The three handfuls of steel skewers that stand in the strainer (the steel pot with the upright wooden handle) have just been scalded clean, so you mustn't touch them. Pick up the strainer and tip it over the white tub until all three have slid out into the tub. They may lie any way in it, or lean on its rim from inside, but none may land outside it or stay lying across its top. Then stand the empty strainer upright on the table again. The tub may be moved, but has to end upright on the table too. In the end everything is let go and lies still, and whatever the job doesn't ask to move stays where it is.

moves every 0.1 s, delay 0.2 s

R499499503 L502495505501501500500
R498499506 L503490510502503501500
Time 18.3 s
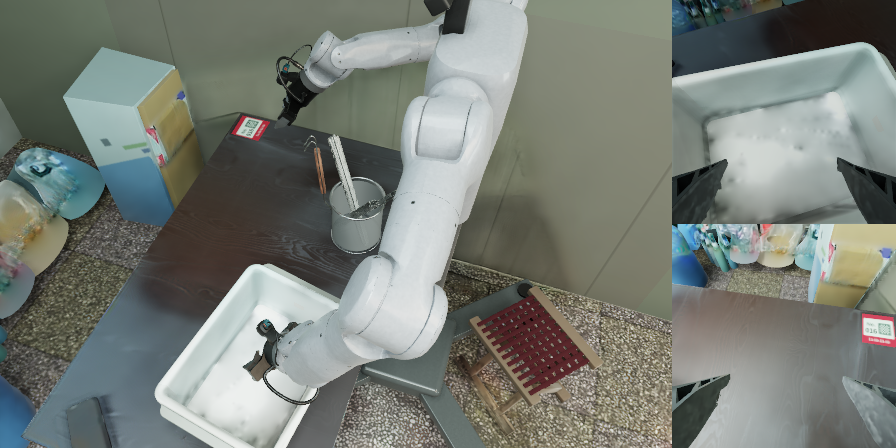C552 R458749529443581510519501598082e572695540 L458776373456581539567501574082e513652331

R496497514 L508480523506506502500
R495495520e495483516 L514472533508509502500
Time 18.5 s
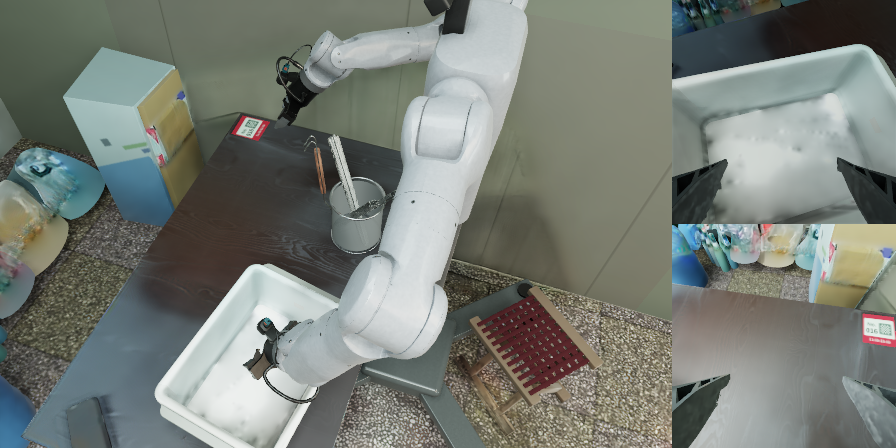C552 R458749529443581510519501598082e572695540 L458775375456580540568500573082e513651331

R494493525e494479519 L520468545510511502500
R494493529 L523466552511512503500
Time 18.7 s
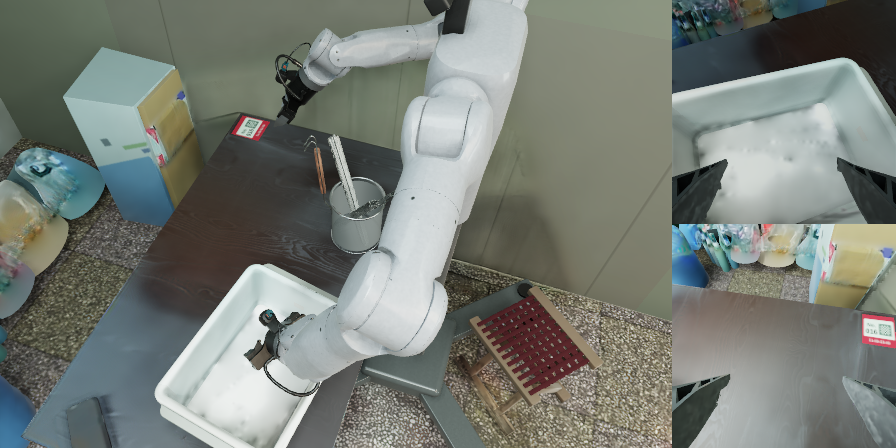C552 R458749530443582509518502598082e572694540 L459772378456578544570499571082e513649331

R493493529 L525468557512513503500
R493493528 L525470558511513503500
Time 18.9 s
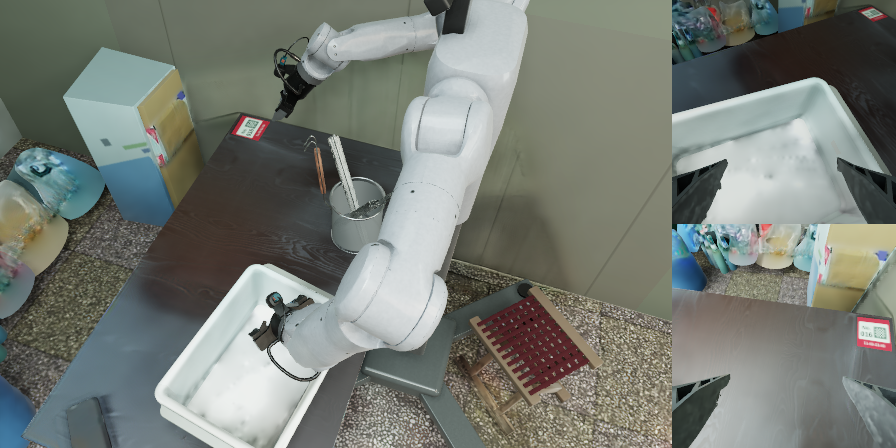C552 R457748534443581509519502598082e571690544 L462765387459574553576496565082e512645331

R494494525e494484512 L524473560512513504500
R494494523e494483512 L522474562513513504500
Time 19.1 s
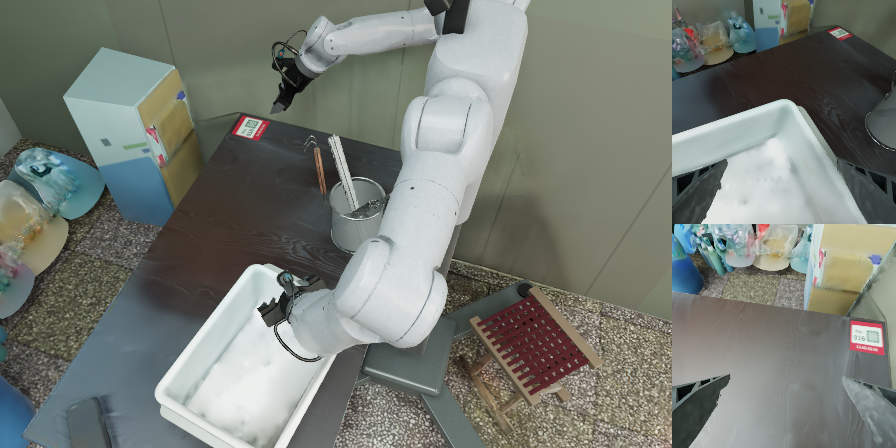C552 R455746540443581510519501598082e569687546 L469758402464567565583492555082e512644331

R496495519 L522478564513512504500
R497496514 L521479566512512504500
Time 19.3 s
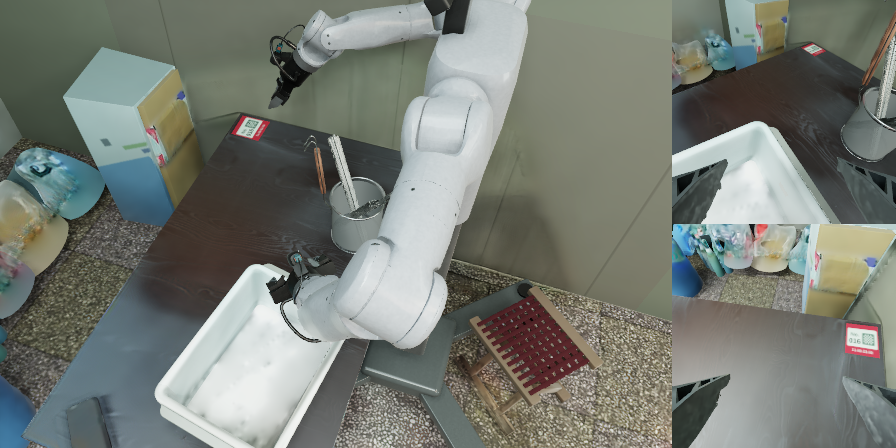C552 R454745544443581509519502598082e569685548 L472753410467562571587491549082e512644331

R499499507 L520483567513512504500
R500500503 L518484568513513504500
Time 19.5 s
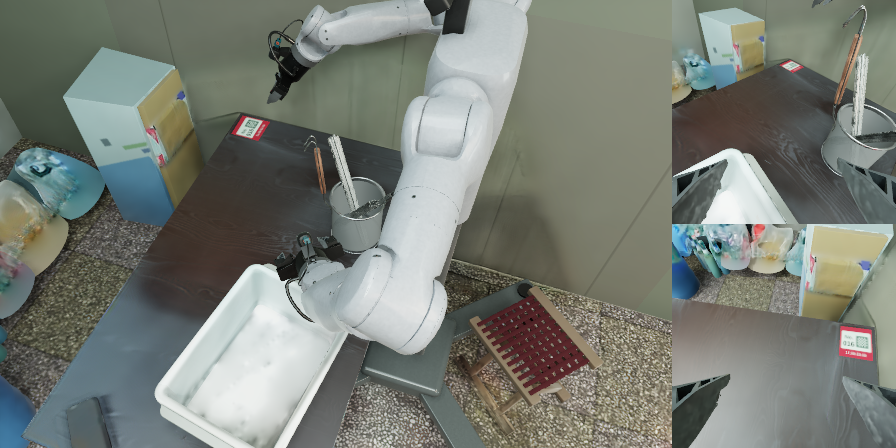C552 R453744547443581510519501598082e568683549 L477749423472555579591489539082e513648331

Re498491505 L515490569513512503500
Re498490506 L511493569513512504500
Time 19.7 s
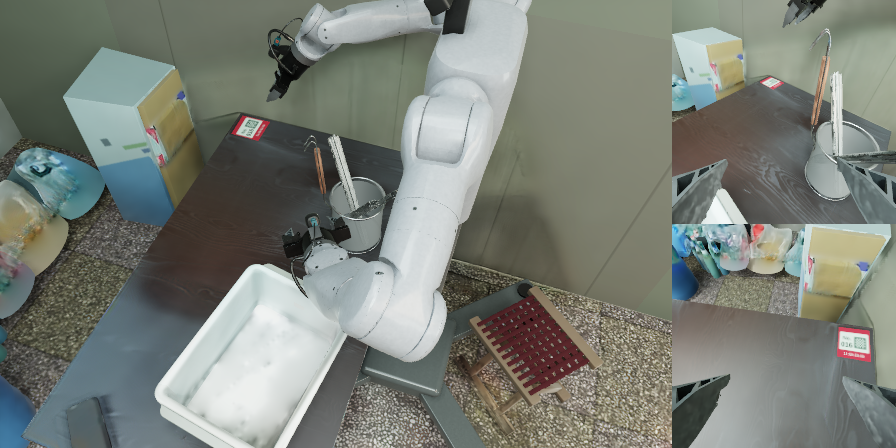C552 R452744549443581510519501598082e567682550 L483745439481546587596489527082e514659333

R501499504 L506499560510508503500
R501499503 L502503552506504501500
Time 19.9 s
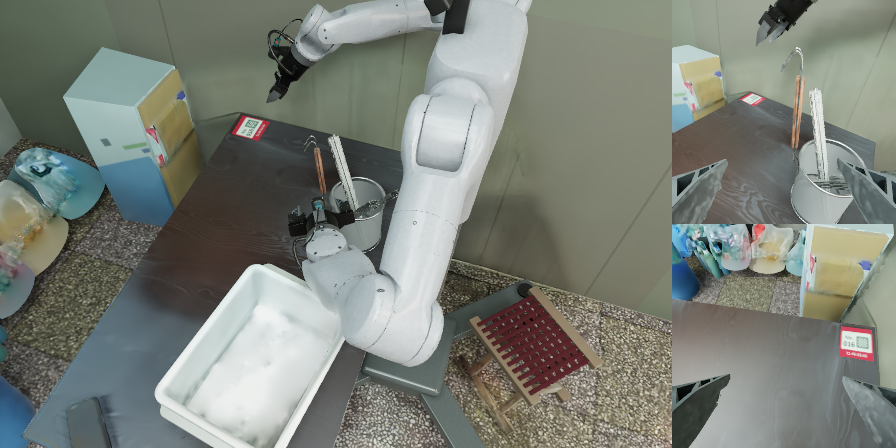C552 R452744548443581510519502598082e567681551 L486744453488538592598489517082e515670336

L501504535503502500500
L500502523
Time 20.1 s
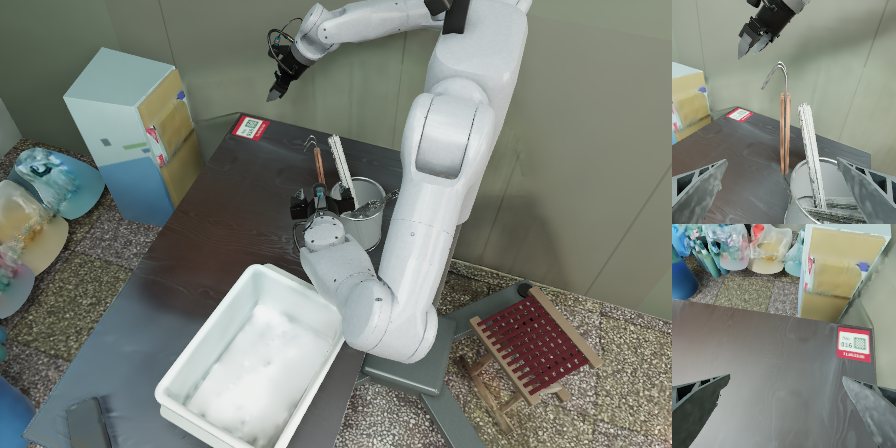C552 R452744549443581510519501598082e567680551 L488744464492533594599490512082e515680341

L499503509
Re498494503 L499501504
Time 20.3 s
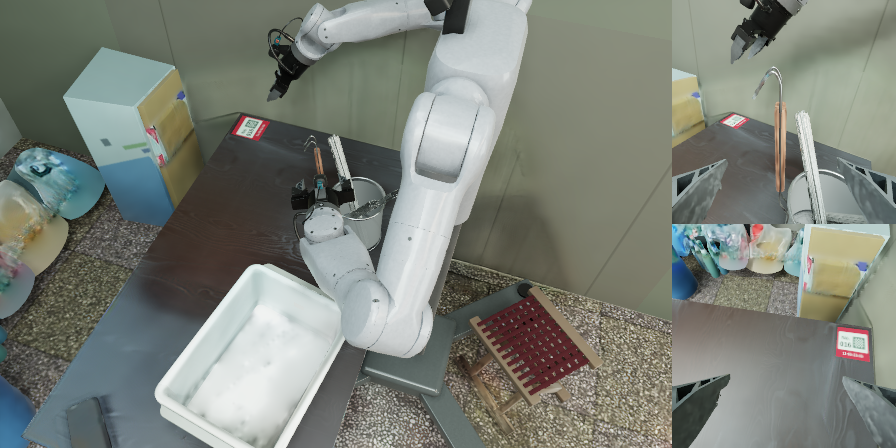C552 R453744549443581510519501598082e567680551 L488745470493531595599490511082e515685345

Re498495503
hold
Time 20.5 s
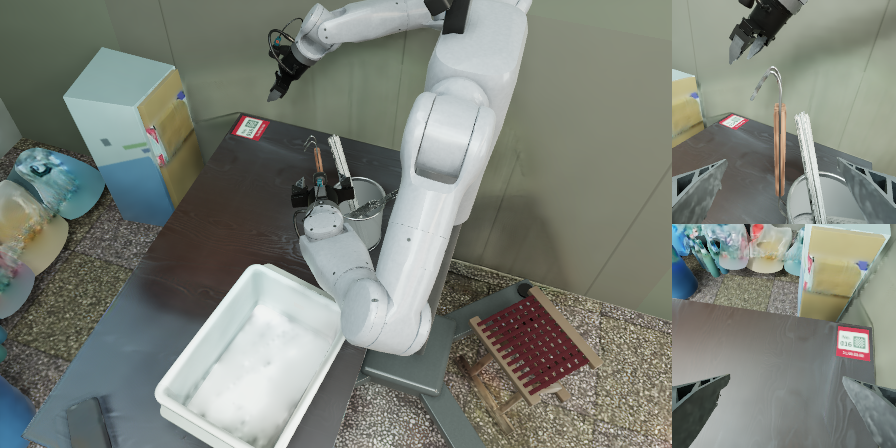C552 R453744549443581510519501598082e567680551 L488745472493530595599490510082e515687346

hold
hold
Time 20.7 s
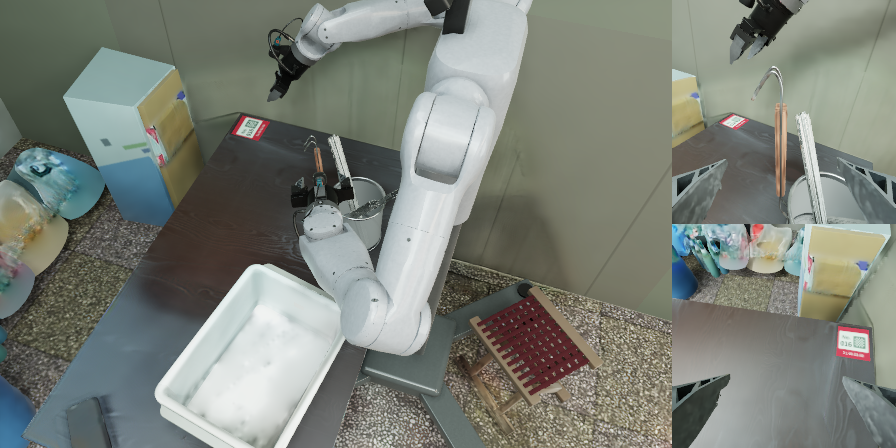C552 R453744549443581510519501598082e567679552 L488745472493530595599490511082e515687346

hold
L500502506500500500487
L499504511500500500487
L499504514500500500492
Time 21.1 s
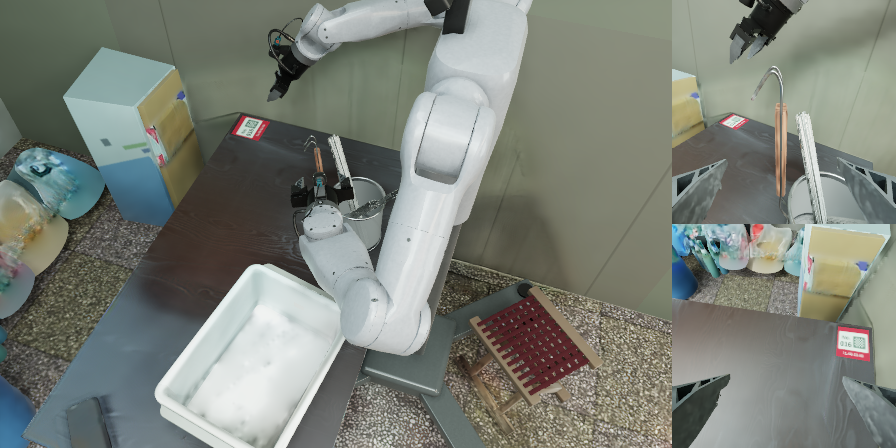C552 R453744549443581510519501598082e567679552 L487746472493531595599490510080e515687347

L498505514
L498503511
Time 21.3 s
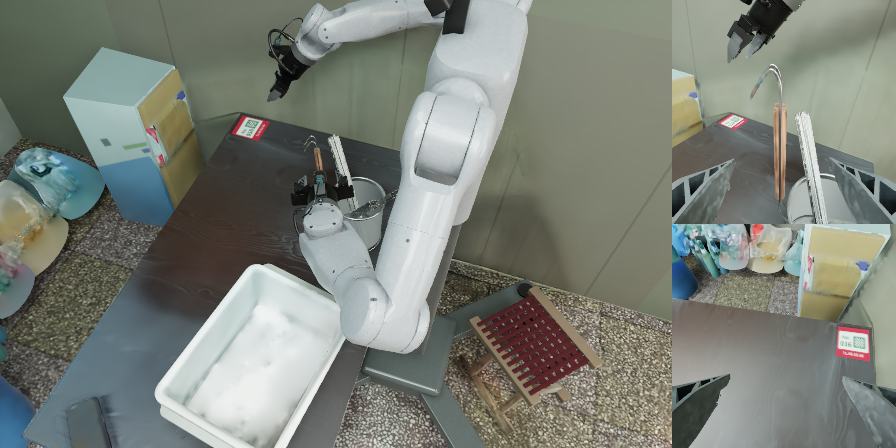C552 R453744549443581510519501598082e567679552 L488746474493531595599490510071e514688348

L498503511500499500486
L498504512500499501486
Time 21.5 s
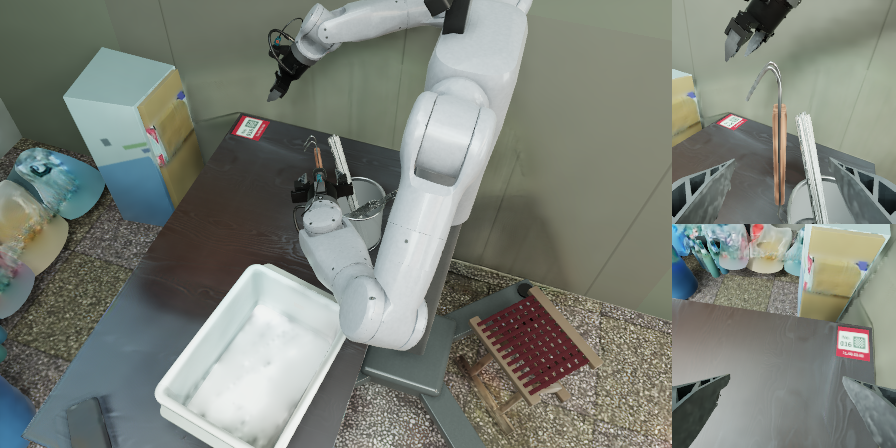C552 R453744549443581510519501598082e567679552 L487747477494531595599490510070e514691350

L499504514501500500491
L498505514
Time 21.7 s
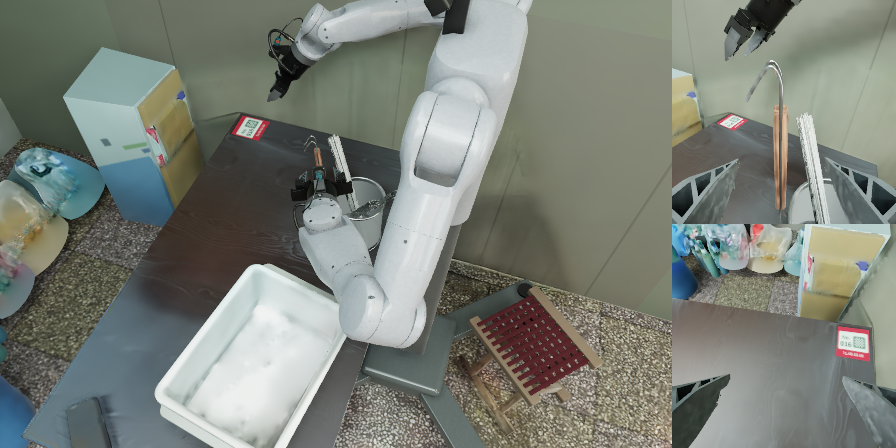C552 R453744549443581510519501598082e567679552 L487748479493531595599490511061e514692352

L498505515
L499504515
